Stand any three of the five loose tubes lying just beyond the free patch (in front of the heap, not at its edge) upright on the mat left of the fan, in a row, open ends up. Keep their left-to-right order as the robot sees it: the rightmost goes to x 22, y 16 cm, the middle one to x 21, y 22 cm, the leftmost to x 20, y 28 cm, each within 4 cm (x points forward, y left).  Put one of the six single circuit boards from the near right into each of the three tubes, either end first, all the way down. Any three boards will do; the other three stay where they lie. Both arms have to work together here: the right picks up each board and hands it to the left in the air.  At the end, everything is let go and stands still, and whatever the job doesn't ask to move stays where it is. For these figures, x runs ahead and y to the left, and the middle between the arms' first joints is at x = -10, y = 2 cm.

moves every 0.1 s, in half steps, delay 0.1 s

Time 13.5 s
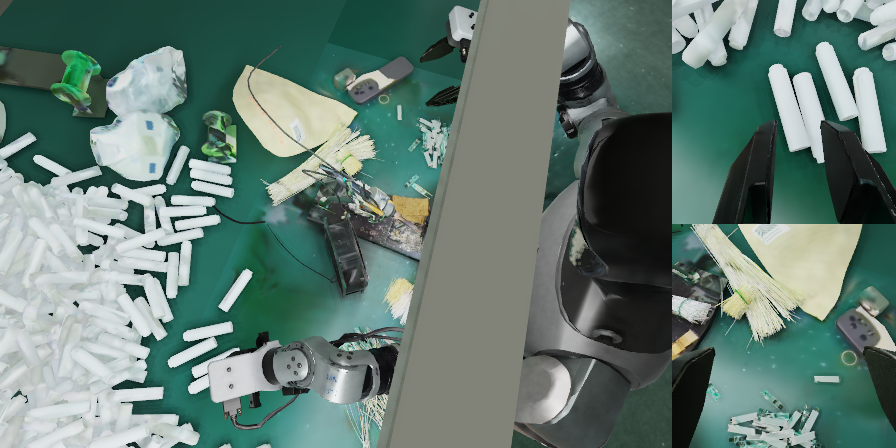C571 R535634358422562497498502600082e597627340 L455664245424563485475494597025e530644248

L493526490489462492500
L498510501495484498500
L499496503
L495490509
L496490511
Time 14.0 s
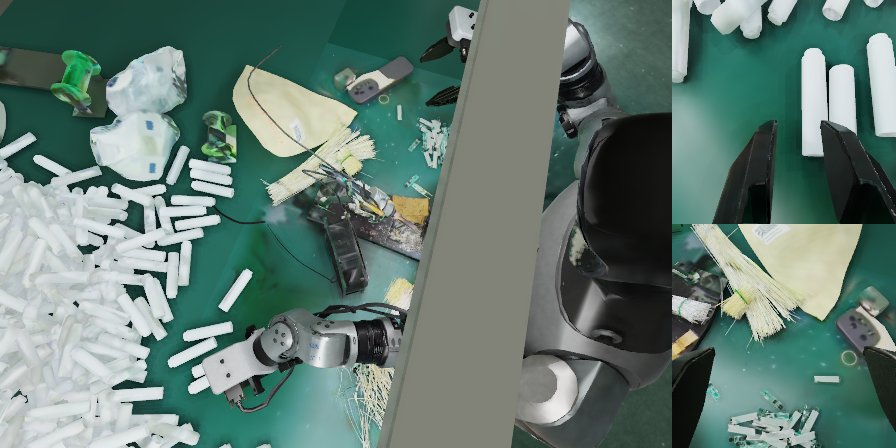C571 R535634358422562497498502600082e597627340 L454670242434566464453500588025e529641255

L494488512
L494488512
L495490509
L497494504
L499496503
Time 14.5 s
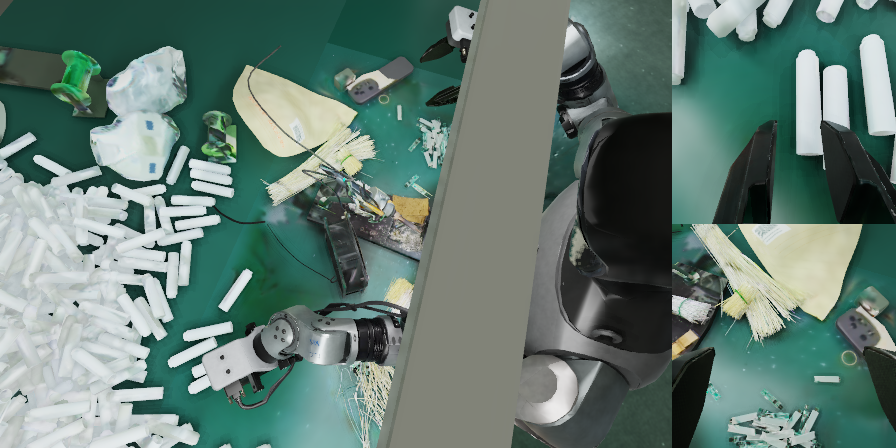C571 R535634358422562497498502600082e597627340 L454669243433565464454501589025e529641255

hold
hold
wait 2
L479512488
L458522478
L466532481
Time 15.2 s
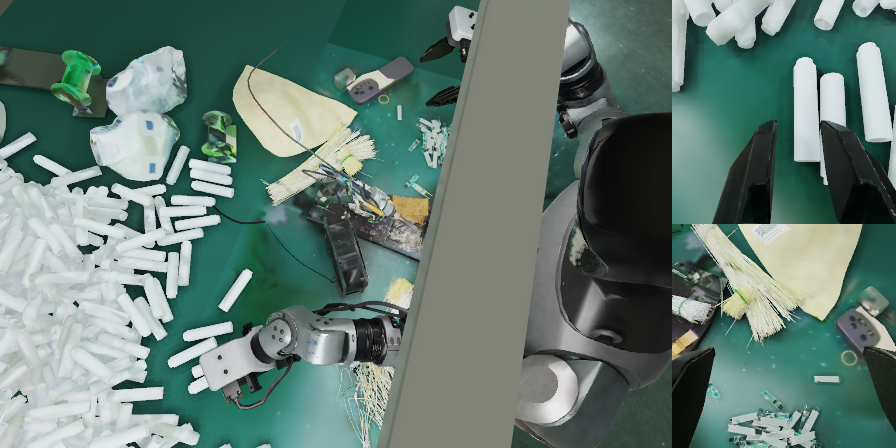C571 R535634358422562497498502600082e597627340 L452668242432564464454501589025e528641255

L489536492
L503526501
L502516495
L507512483
L513510476
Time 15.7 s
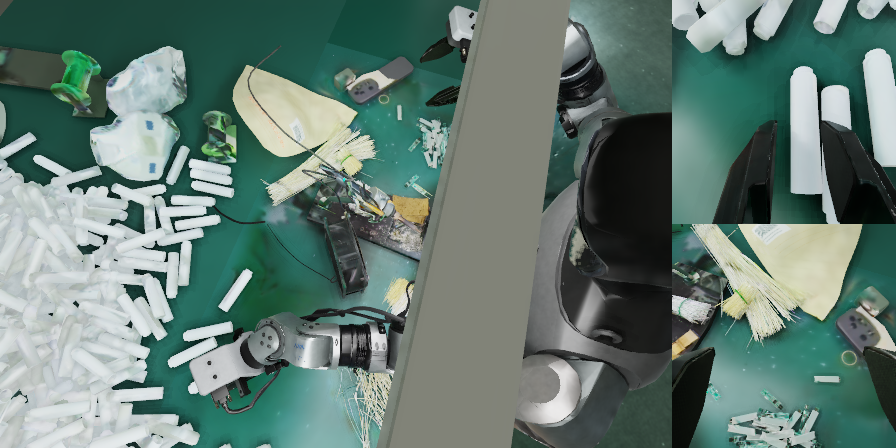C571 R535634358422562497498502600082e597627340 L449673241432564465454500589025e525639252

L516504468
L519504465
L518506467
L517508470
L513508481
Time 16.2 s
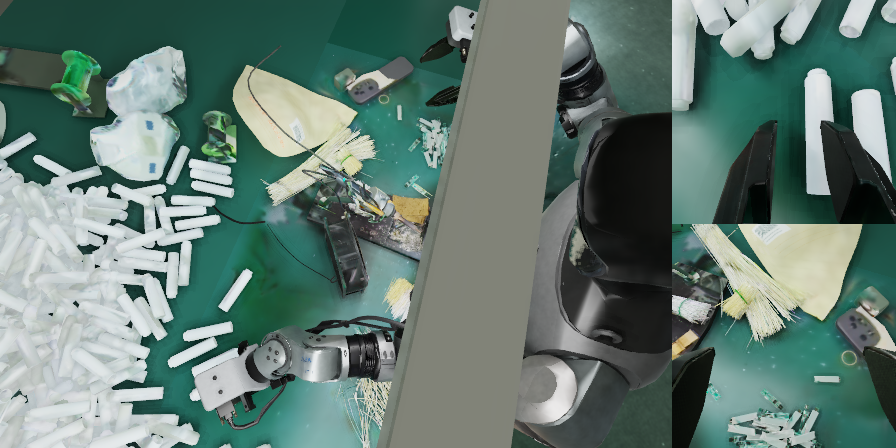C571 R535634358422562497498502600082e597627340 L451672236431563464454501589025e527641251

L508506489
L505496497
L504486498
L498480505
L494480512
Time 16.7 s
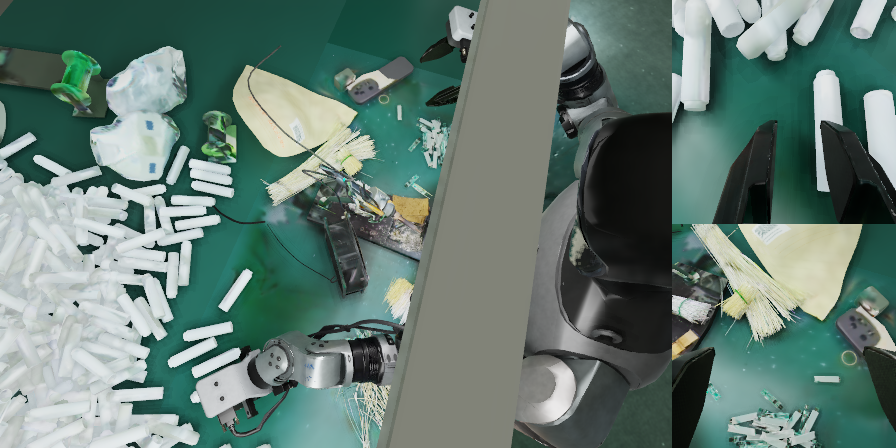C571 R535634358422562497498502600082e597627340 L452670235432564464454502589025e527642250

L495490509
hold
L503506501
L503506501
L503506501
L503506501
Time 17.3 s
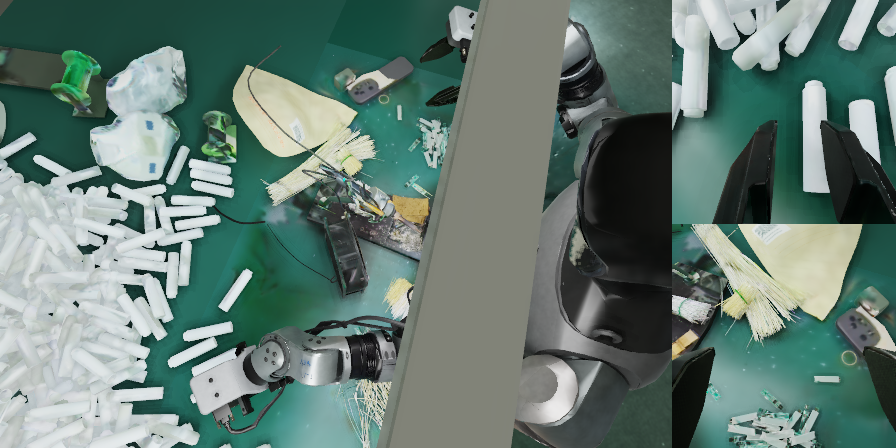C571 R535634358422562497498502600082e597627340 L451668236432564464454501589025e526641251

L502504499
hold
hold
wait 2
L497512512
L493524528499504498500
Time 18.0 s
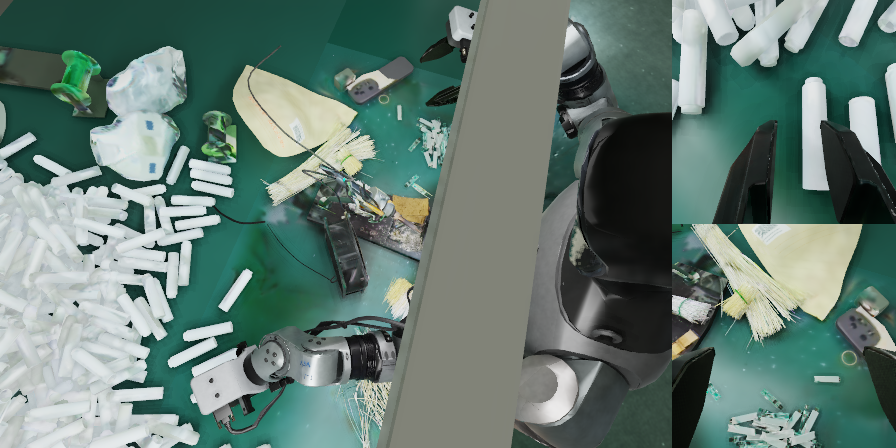C571 R535634358422562497498502600082e597627340 L451669236432565464454501589025e526641251

L489532523
L485530511
L489522501
L492514497
L495502498
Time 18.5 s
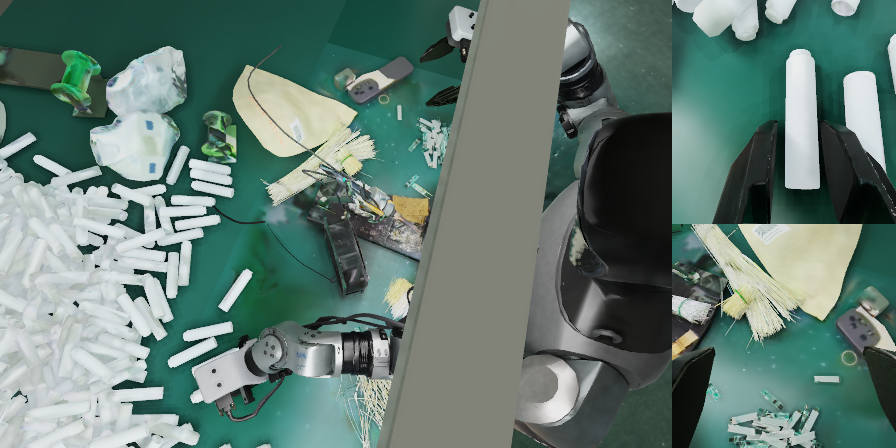C571 R535634358422562497498502600082e597627340 L450676239433566466455501589025e525640251

L496498497
L496496497
L496496497
L496496497
L497496499
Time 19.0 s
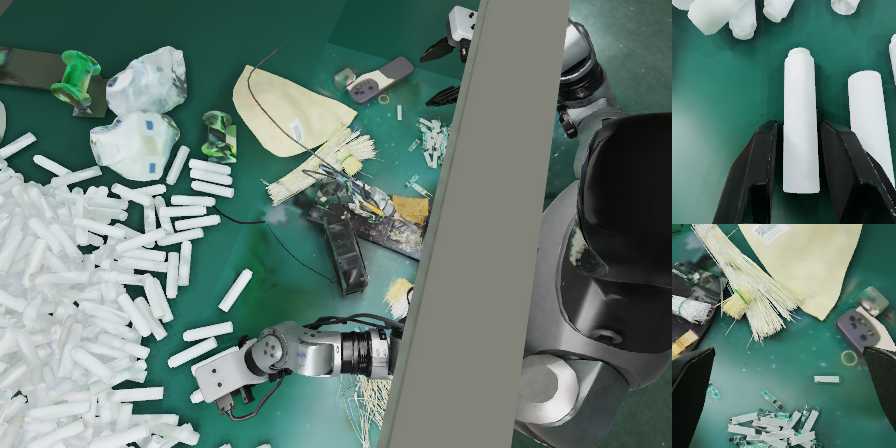C571 R535634358422562497498502600082e597627340 L450676239433566466455501589025e525640251

L498496501
hold
hold
L498498501501500502487
L498498501501500502487
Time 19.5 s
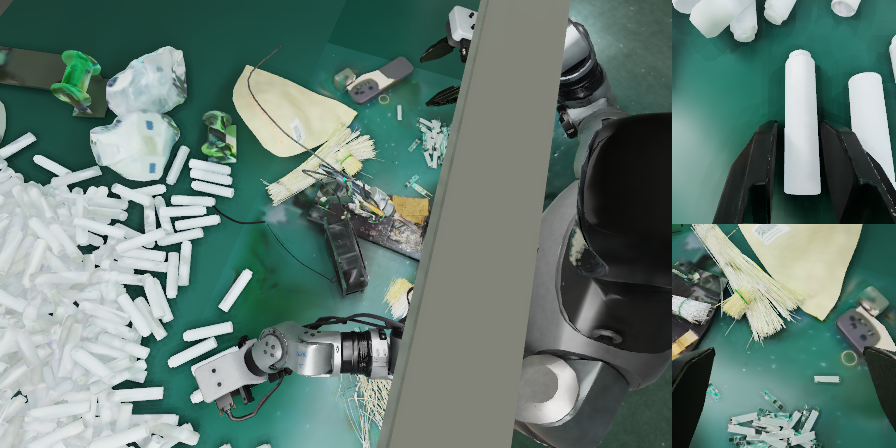C571 R535634358422562497498502600082e597627340 L450676239433565465455502589022e525640251

L500498500501500502492
L500500500500500500495
L500500500500500500495
L503504501499500498495
L503504501499500498505
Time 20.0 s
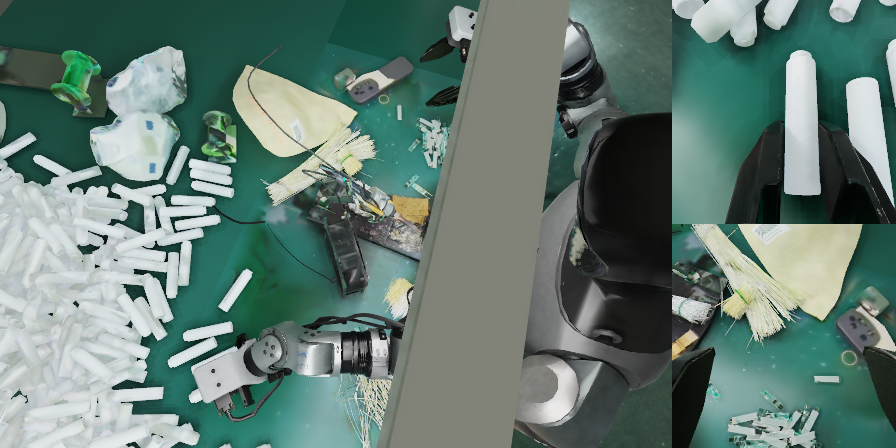C571 R535634358422562497498502600082e597627340 L449676239432565465455501589017e525640251

hold
L509476496517488499500
L516450492531476496500
L531438485560458496500
L545444483576450492500
L556462482587442492500
L557474484587440492500
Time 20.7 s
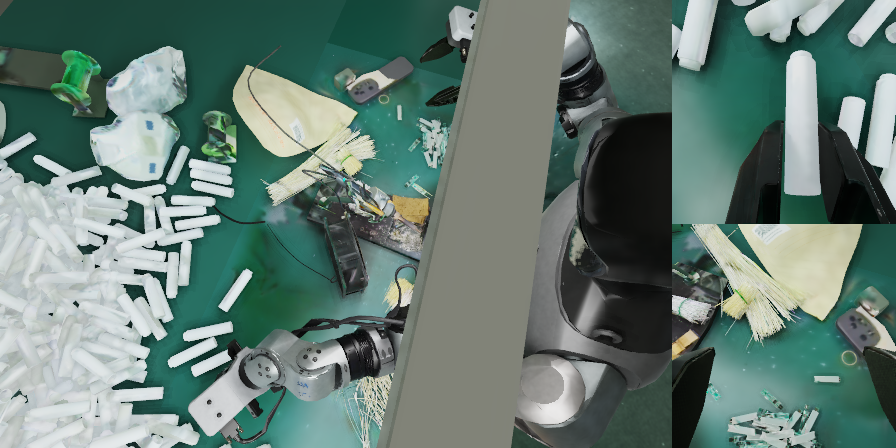C571 R535634358422562497498502600082e597627340 L455665237442577474435475571017e523636256

L555488489587438492500
L552492493586438494500
L546494498582436496500
L543496502581434497500
L537496502578428496500
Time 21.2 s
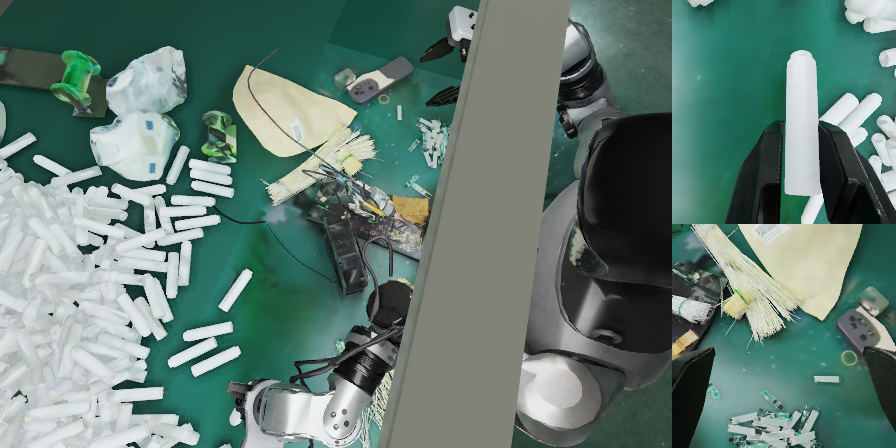C571 R535634358422562497498502600082e597627340 L465661235452588501413452509017e518625263

L534494502576426497500e479436512
L529494501573422496500e480430509
L532496502573422494500
L532506502569420491500
L524502500565418493500
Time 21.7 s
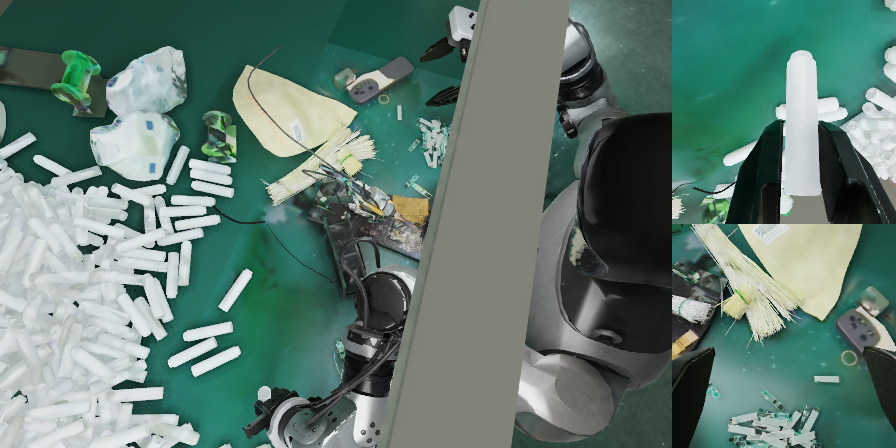C571 R535634358422562497498502600082e597627340 L472659236448583521428470437017e514611266

L515508499556430493500
L507516497547440495500
L502514499529464500500
L495504503512484503500
L492496502504496505500
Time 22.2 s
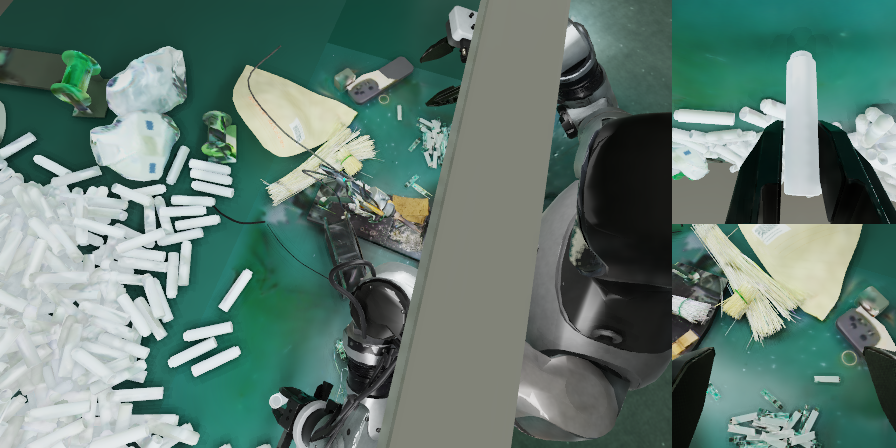C571 R535634358422562497498502600082e597627340 L476662236443578524462501407017e512605265

L489492501
L489492501
L489492501
L491494500
L493496499
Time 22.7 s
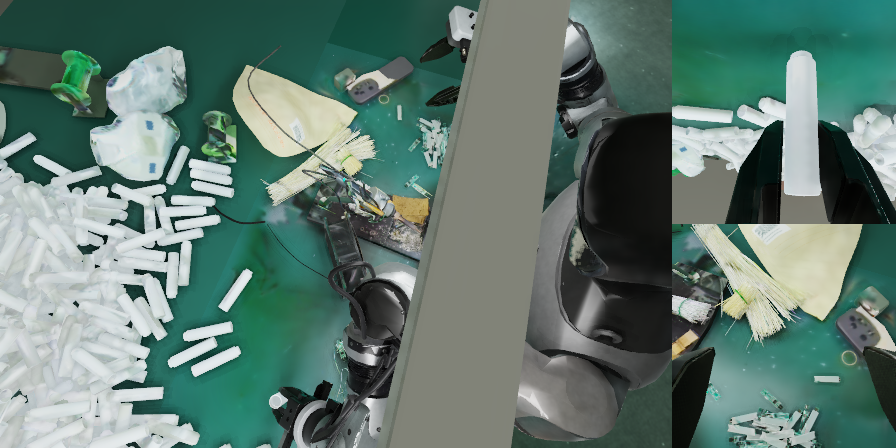C571 R535634358422562497498502600082e597627340 L476661236442578524464501407017e512605265

L495496498
L497498499
hold
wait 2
L500512500
L500524500
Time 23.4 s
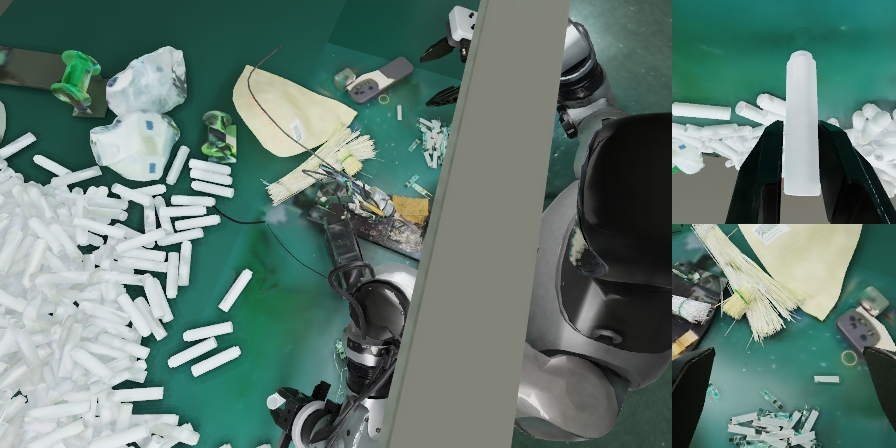C571 R535634358422562497498502600082e597627340 L475661236441577524464501407017e512605265

L503530501
L503528501
L503522501e508530507
L503520501e511532508
L500510500
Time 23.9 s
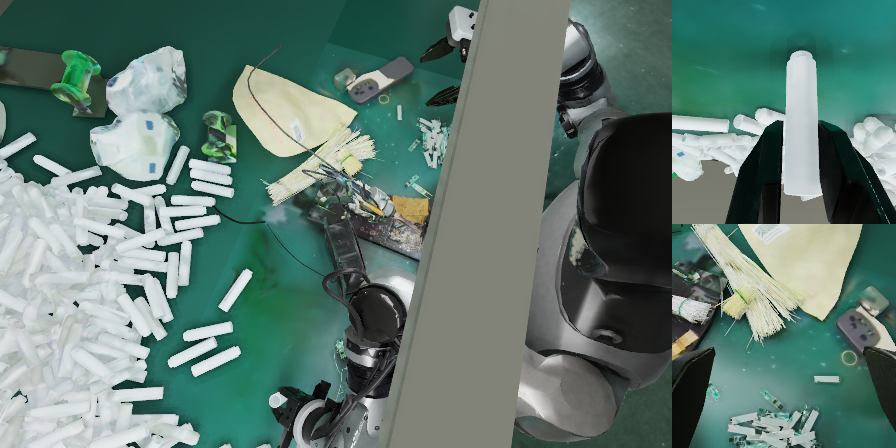C571 R535634358422562497498502600082e597627340 L475666236441577524464501407017e513609264

L497506499
L502506499
L504506498
L504506498
L504506498
L504506498
L504506498
L504506498
L504504498
L504506498
L504506498
L504506498
L504504498498500496514
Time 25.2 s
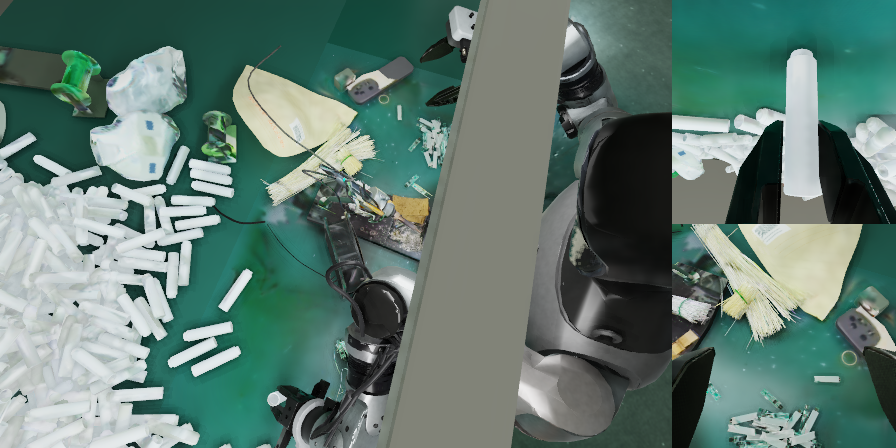C571 R535634358422562497498502600082e597627340 L475666236440576524463501407017e513611265

L504504498499500498511
L504502500499500498506
hold
hold
hold
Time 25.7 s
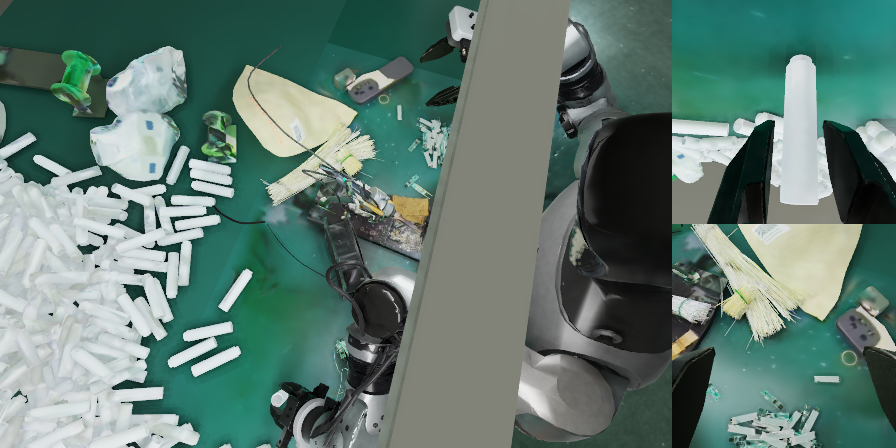C571 R535634358422562497498502600082e597627340 L475667236441577524464501407028e514611265

L504486500
L510472497
L521452492
L529438486
L522440490482516500500
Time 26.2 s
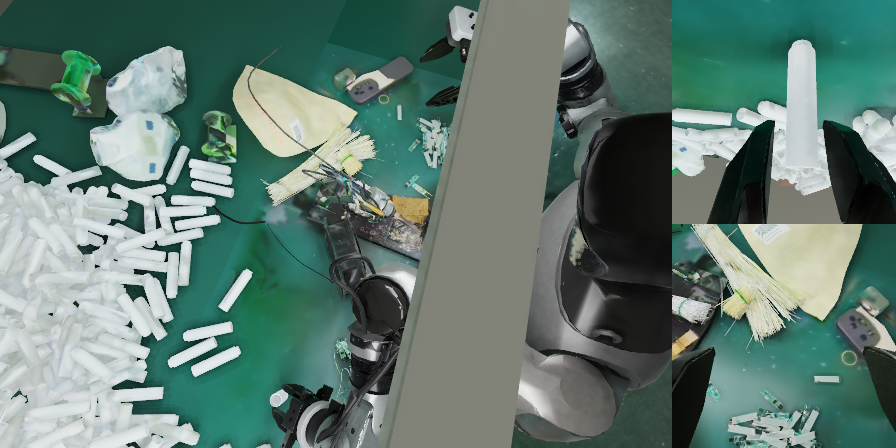C571 R535634358422562497498502600082e597627340 L477661236440576524464501407028e514609266

L512450497465528501500
L489458510441550502500
L476460518429562505500e529496537
L460470523425572505500e527506529
L457480527427576506500
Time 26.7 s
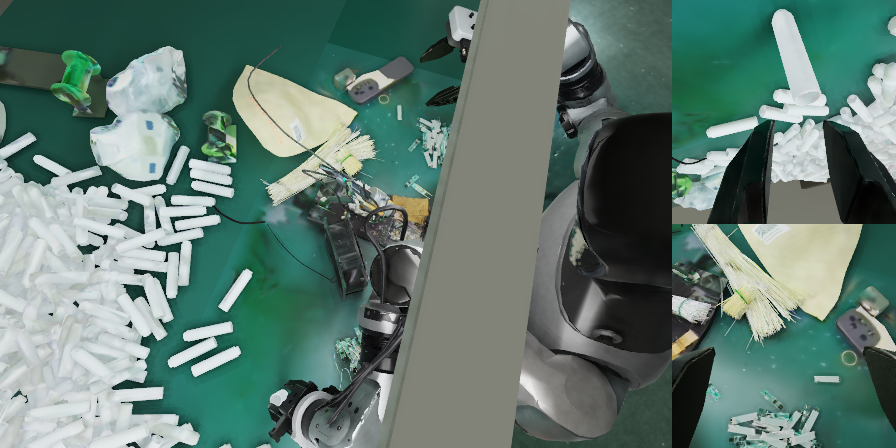C571 R535634358422562497498502600082e597627340 L477652238446583515438472427028e518607272

L453492536429582505500
L448496540432586506500
L446502546435588507500
L446506550437590508500
L448512554439590507500
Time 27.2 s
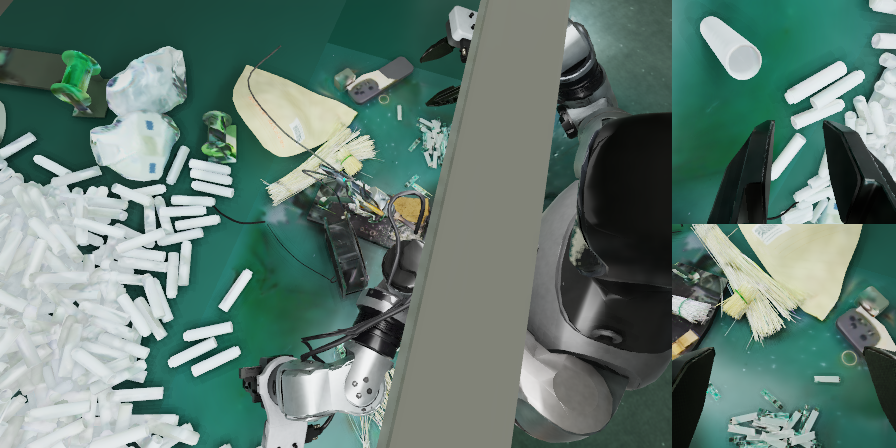C571 R535634358422562497498502600082e597627340 L468653245450587503413450496028e521616273

L449516555439592507500
L451520555438590510500
L454524557437592512500
L457528558434590516500
L459532557433588518500
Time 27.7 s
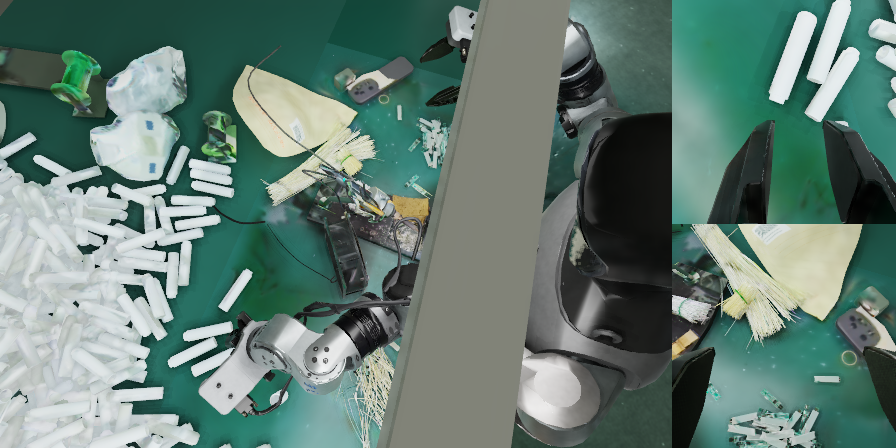C571 R535634358422562497498502600082e597627340 L459661255447585497438464570028e522627267

L465532548442574519500
L469532537451560519500
L480516523473534513500
L488504512488516508500
L493494503
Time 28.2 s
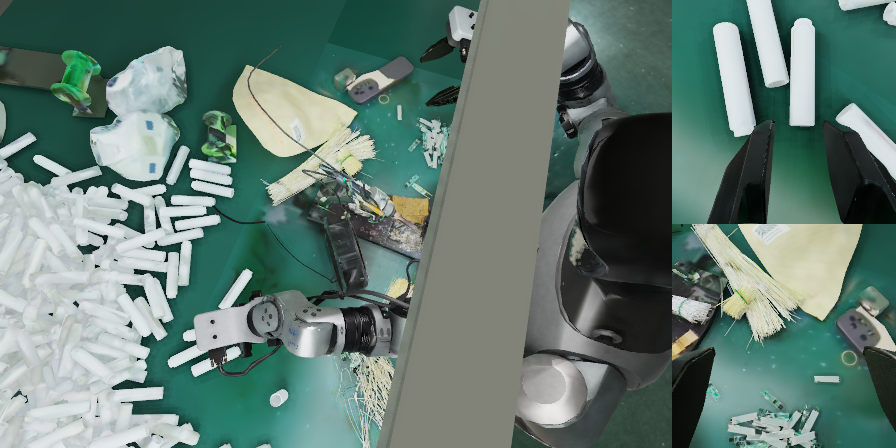C571 R535634358422562497498502600082e597627340 L454668262437578495480490597028e523635258

L495496498
L496498495
L496496495
L498496496
L498498496
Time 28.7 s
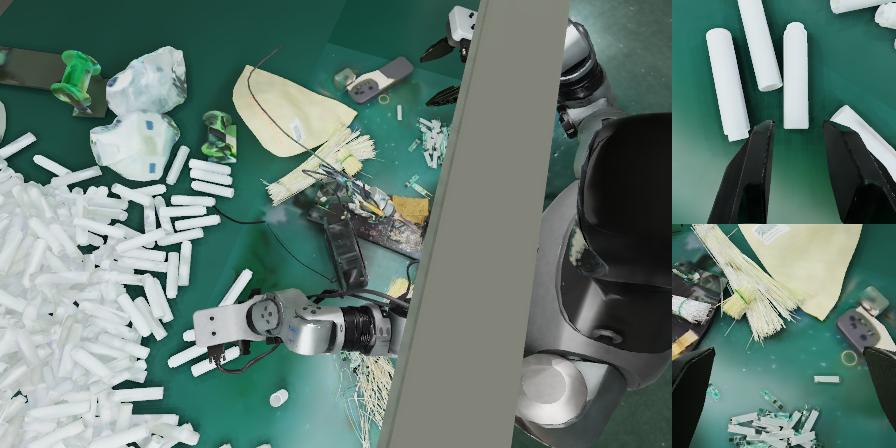C571 R535634358422562497498502600082e597627340 L453668262437577495481491598028e523635258

hold
hold
hold
L482510500
L463522502500496500500
L464536504
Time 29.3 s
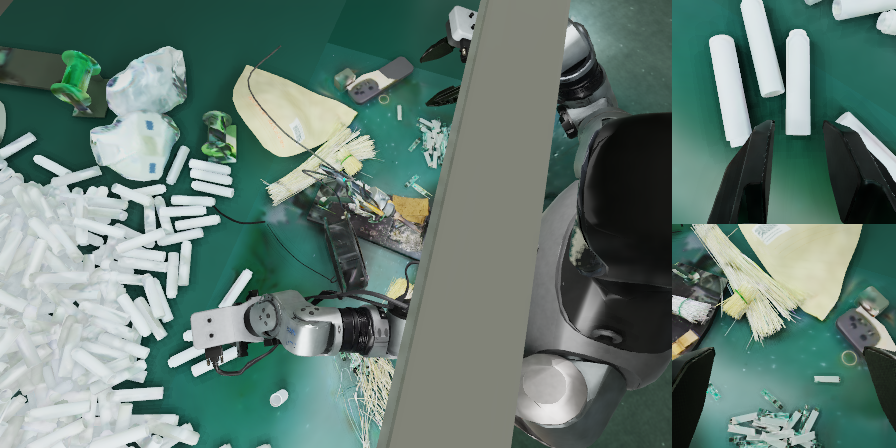C571 R535634358422562497498502600082e597627340 L451668262436577495480490598028e522635258

L479544508
L493536508
L497524508
L498510505
L497502504
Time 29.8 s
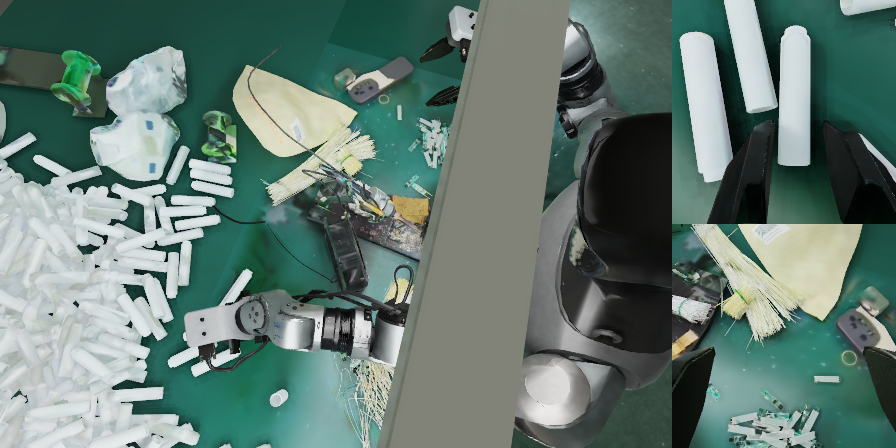C571 R535634358422562497498502600082e597627340 L448675263437577494479491597028e519632256

hold
hold
hold
hold
hold
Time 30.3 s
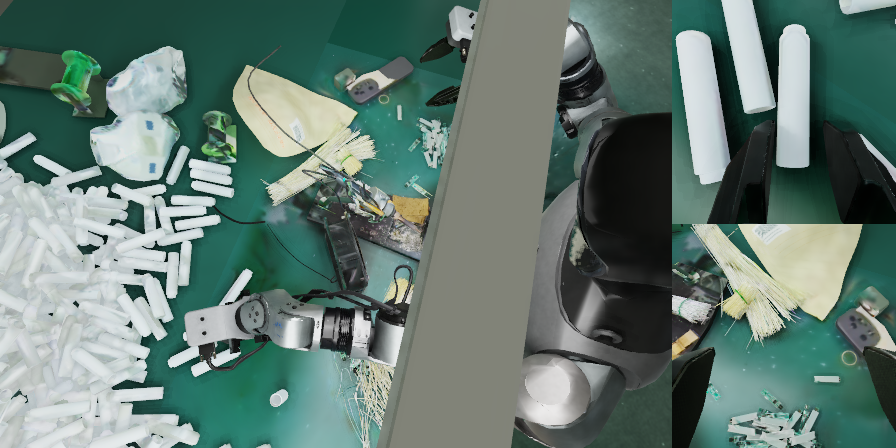C571 R535634358422562497498502600082e597627340 L447676263437577494479490597028e519632256

hold
hold
hold
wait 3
L499500498500500500484
L500500500500500500484
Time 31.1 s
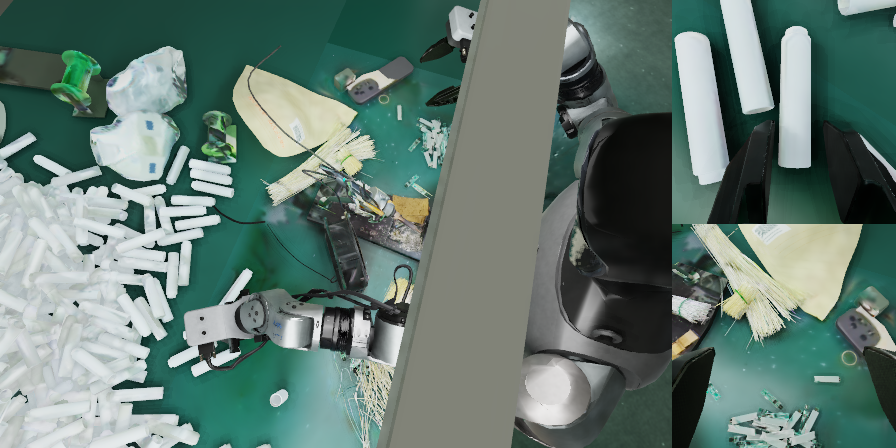C571 R535634358422562497498502600082e597627340 L447676263437577494479490597025e519632256

L500500500500500500491
L501500502500502500494
L501502502500502500494
L501500502500502500494
L500500500500500500504
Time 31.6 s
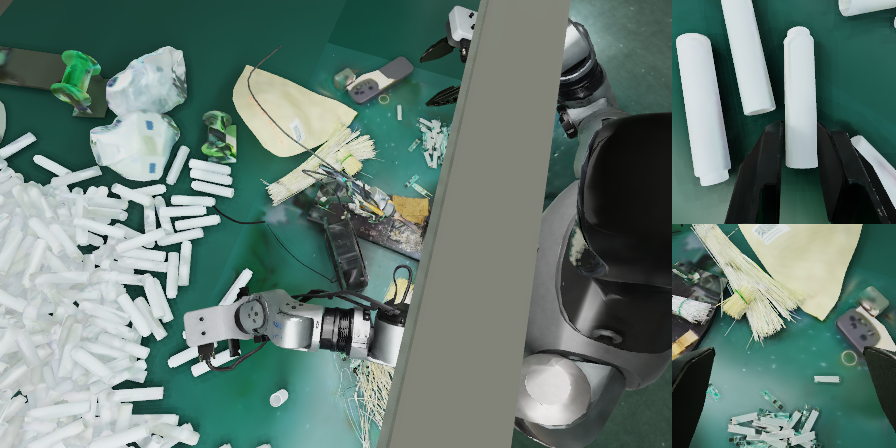C571 R535634358422562497498502600082e597627340 L447676263437577494479490597018e519632256

L502500499
L500488500
L500476500
L511456499518488496500
L518438500536476492500
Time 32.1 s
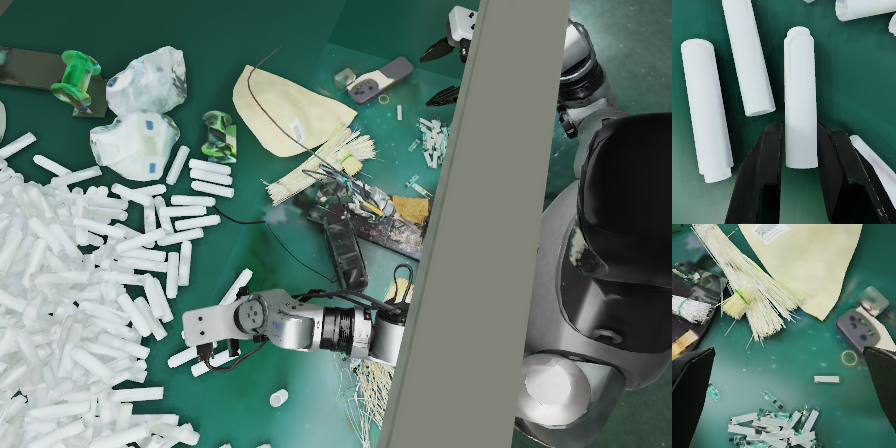C571 R535634358422562497498502600082e597627340 L448673263437577494479490597018e519631257

L535434499566454484500
L549440496581440479500
L559456494588428476500
L564466490585422475500
L565476491582418472500
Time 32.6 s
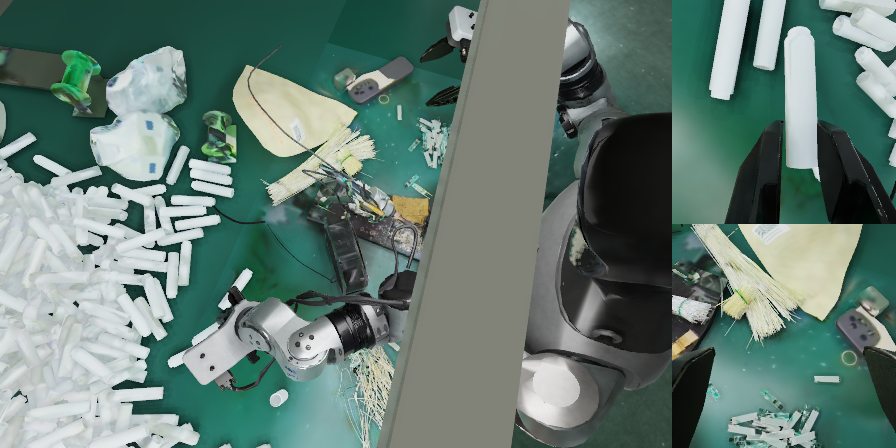C571 R535634358422562497498502600082e597627340 L456659263445583510442453567018e521626266

L565482491579416471500
L561486493578414469500
L559488498577412470500
L555492505577414472500
L553498508580414473500
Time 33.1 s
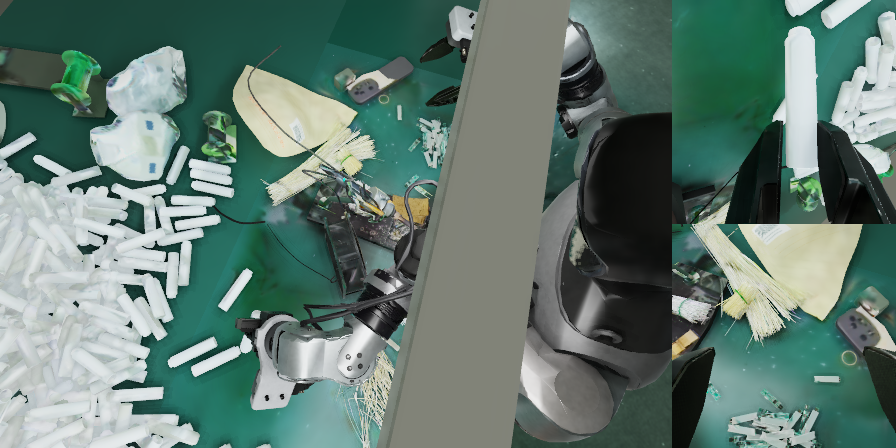C571 R535634358422562497498502600082e597627340 L469653263450583526413452487018e526613277

L548506512583416478500
L544512519587420483500
L533526518577432490500
L521536516567444497500
L509526514540468501500
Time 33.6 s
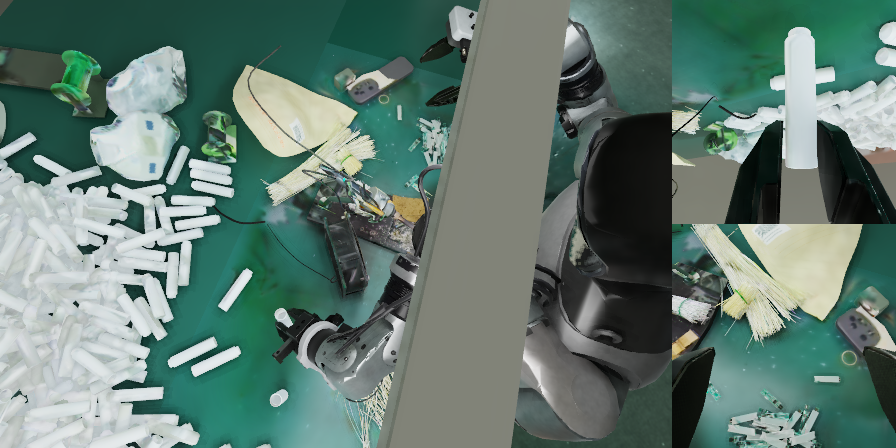C571 R535634358422562497498502600082e597627340 L478655266442571540436491423018e531606282

L500510509521484501500
L495500507506496504500
L494498505
L494496505
L494496505
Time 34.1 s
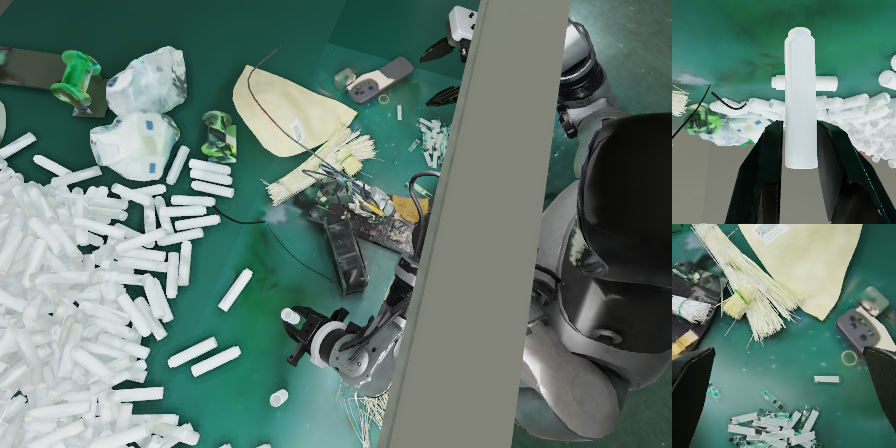C571 R535634358422562497498502600082e597627340 L479658267437566542445501416018e531607282

L495498504
hold
hold
hold
hold
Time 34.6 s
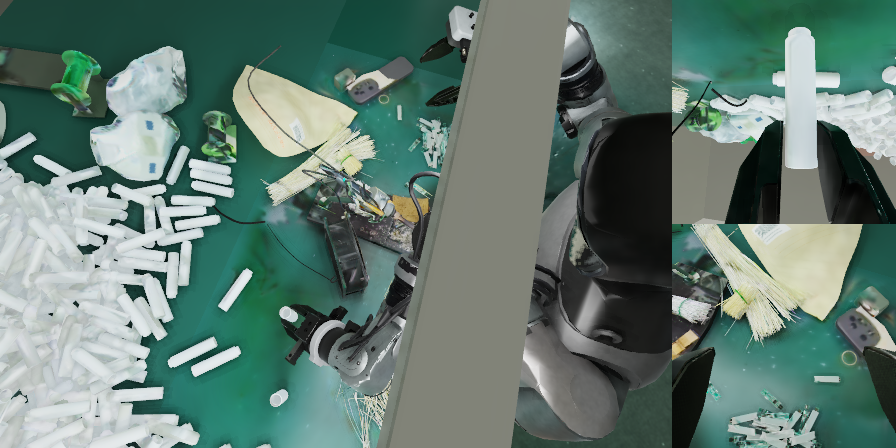C571 R535634358422562497498502600082e597627340 L479657267437565542445501417018e531608282

L500512500
L500524500497500499500
L500526500
L499522503e511530499
L501518502e516534501
L496512502
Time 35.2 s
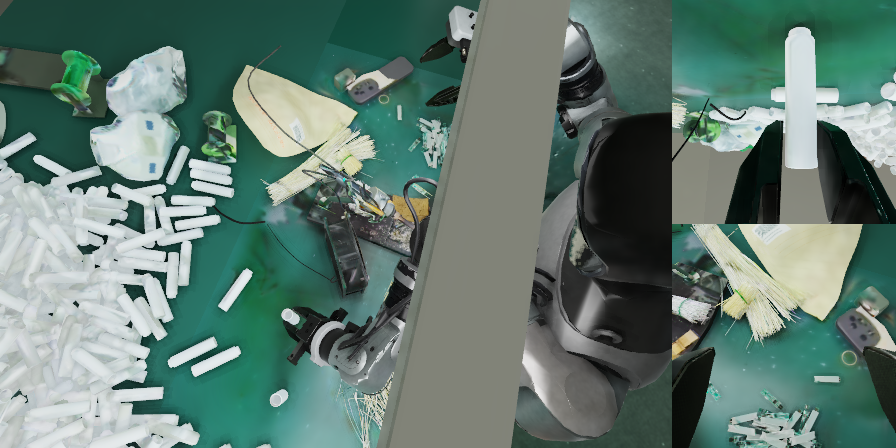C571 R535634358422562497498502600082e597627340 L479662267437566542444499417017e532611282

L496506497
L498506496
L502506495
L502506495
L504506494
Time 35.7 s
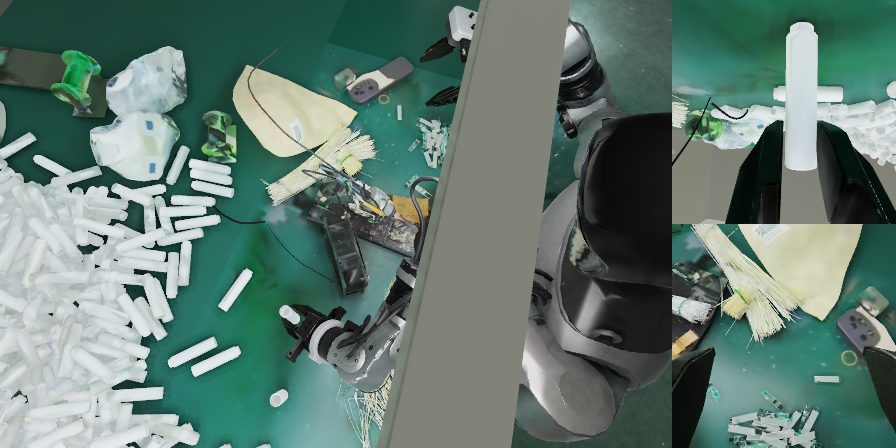C571 R535634358422562497498502600082e597627340 L478663268437564543444500417017e533614282

L502506495
L502506495
L502506495
L502506495
L502506495
L503506496
L505506496
L503506496
L504506494499498498514
L505506496499498498511
L504500503502502499506
L503498505
L500496504
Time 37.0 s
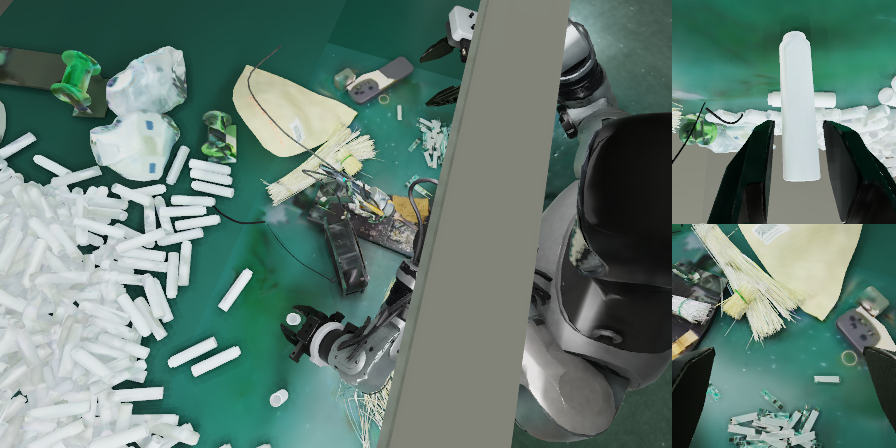C571 R535634358422562497498502600082e597627340 L479664267436566541446499416028e533614282

L500496504
L506484499
L511474495
L522452485
L525438479
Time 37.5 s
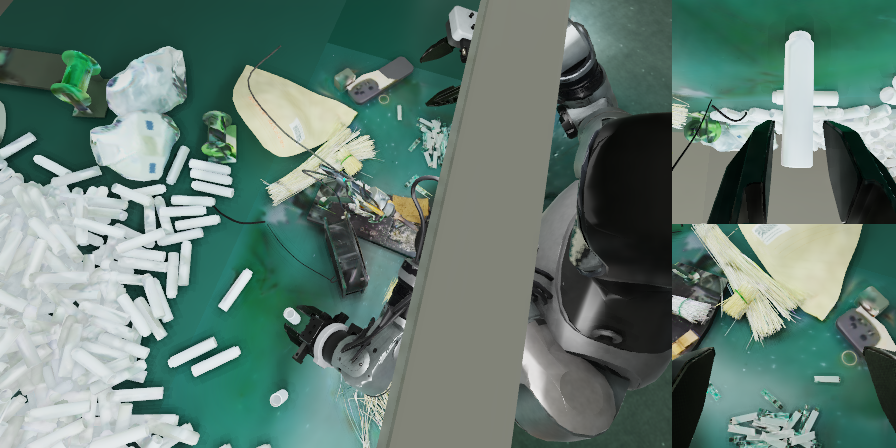C571 R535634358422562497498502600082e597627340 L481661266438566542445501417028e533613282

L507434472482514500500e496482502
L484438468464528495500e474476492
L446446466439548494500
L422454466427562495500
L410472479418576499500
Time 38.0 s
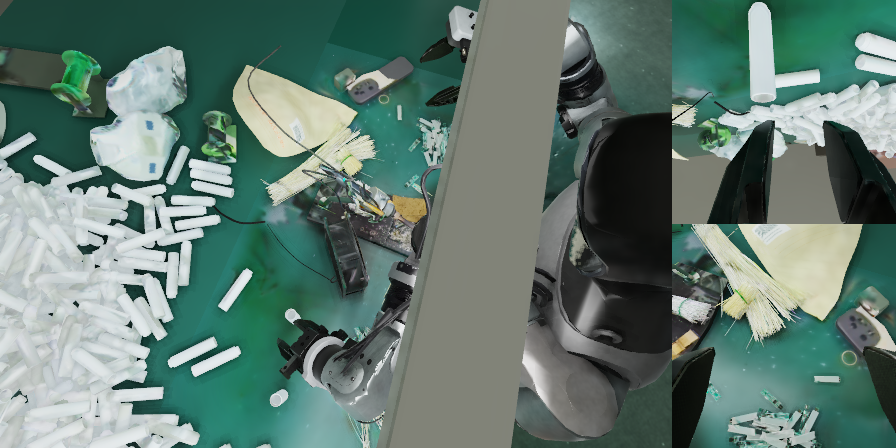C571 R535634358422562497498502600082e597627340 L478650259446576536432486428028e529609280

L409486481416578505500e451494462
L415502494417580513500e464510466
L420512499420582518500
L427524506422584522500
L430522507424582525500
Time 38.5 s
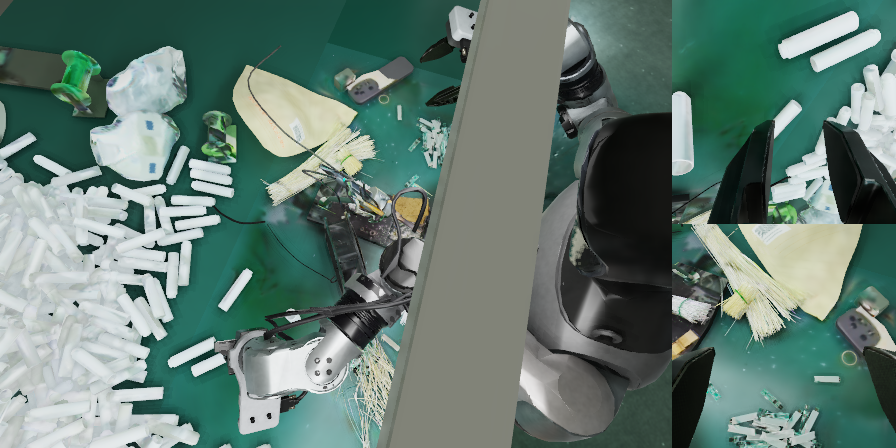C571 R535634358422562497498502600082e597627340 L462653254458590512409459491028e520612272

L438526514424580527500
L442528517423580530500
L449530518422576531500
L452528516421574533500
L459524515428562530500
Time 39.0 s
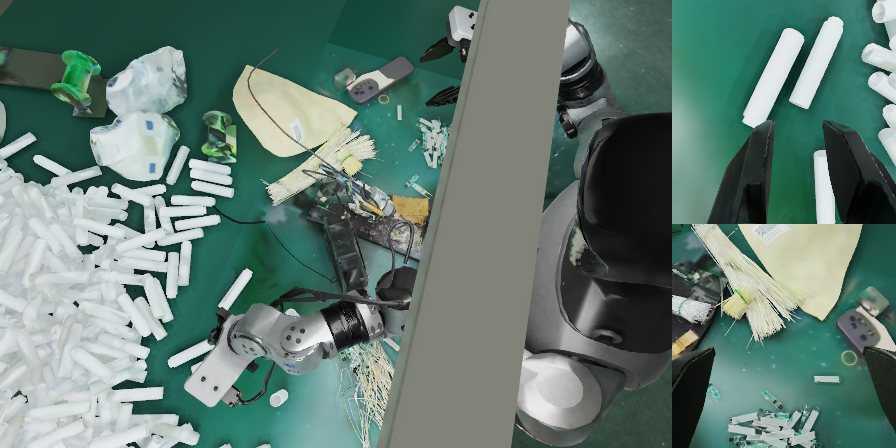C571 R535634358422562497498502600082e597627340 L452665255445583490432462563028e520626266

L461518512437550526500
L470500508462528518500
L480490505481514511500
L489484505495506507500
L492488502
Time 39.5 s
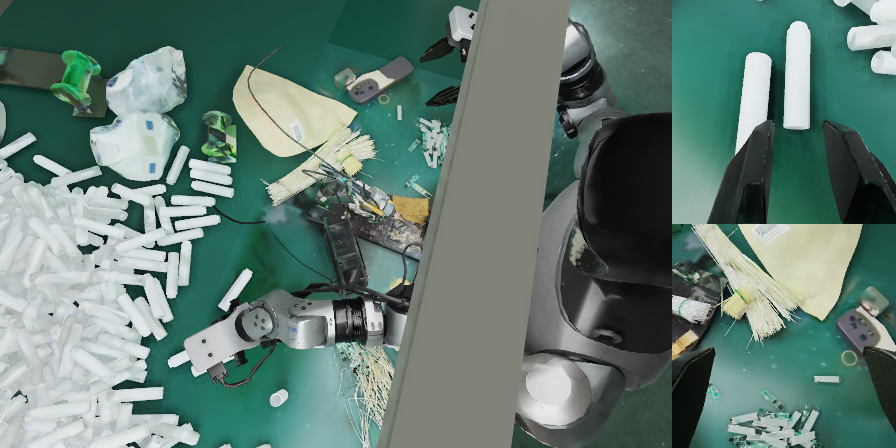C571 R535634358422562497498502600082e597627340 L447670256432571482456480587028e523633262

L493490499
L493488499
L495490498
L496492500
L496494502
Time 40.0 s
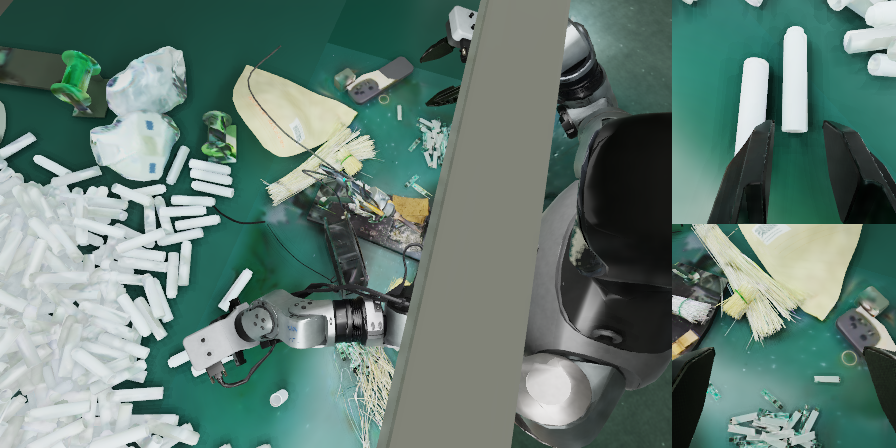C571 R535634358422562497498502600082e597627340 L447669256431570482457481588028e523633262

L498496501
hold
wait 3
L482508495
L466516490
L471526494
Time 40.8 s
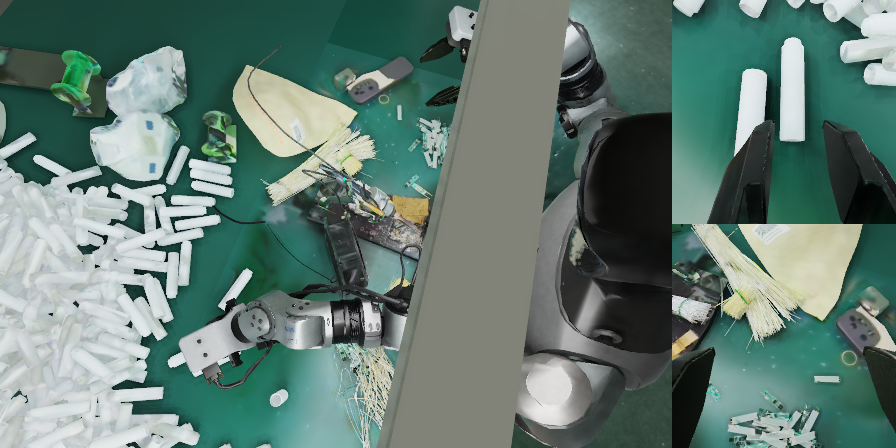C571 R535634358422562497498502600082e597627340 L444668255430569481457481588028e522632261

L489534505
L498530510
L495524504
L496522506
L497522508
